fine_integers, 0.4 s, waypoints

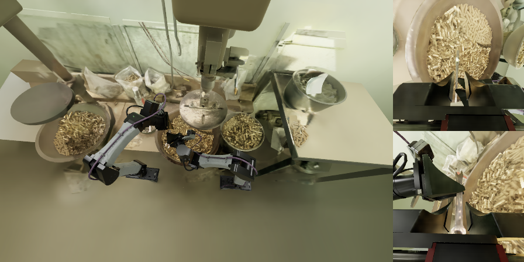R 211 140 223, 88 47 -6, 23 -53 -82, 33. L 254 150 229, 46 -47 -76, -5 -86 50, 27. Camera -119 -14 939, 46 0 -89, 9 -99 5
21112,14004,22300,-17474,4179,-12715,3266,25434,14976,22902,25405,984,6327,2654

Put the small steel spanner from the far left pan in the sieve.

21181,13830,22405,-17435,4289,-12745,0,25566,15376,22605,25526,1047,6385,0
